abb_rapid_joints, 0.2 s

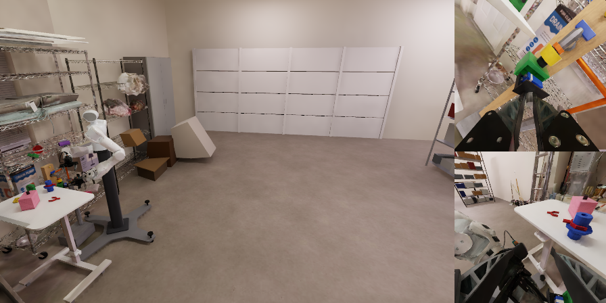R joints -78 -71 54 -99 -3 17 72, 271 129 61, -21 88 -42, 97 24 0, 71. L joints 131 -97 -89 -100 -35 3 -18, 305 103 -83, 90 -27 -35, 6 -71 70, 14. Camera -412 2536 1026, -32 -88 -35, -94 35 0
T_ROB_R: MoveAbsJ [-77.6,-71.4,53.8,-99.5,-3.0,17.2,71.6], vmax, fine, tool0;
T_ROB_R: g_MoveTo 70.6;
T_ROB_L: MoveAbsJ [131.2,-96.9,-88.7,-99.6,-34.8,2.7,-18.5], vmax, fine, tool0;
T_ROB_L: g_MoveTo 13.9;

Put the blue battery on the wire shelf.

T_ROB_R: MoveAbsJ [-71.7,-72.2,49.7,-97.8,-7.0,16.1,74.2], vmax, fine, tool0;
T_ROB_R: g_MoveTo 71.7;
T_ROB_L: g_MoveTo 0.0;
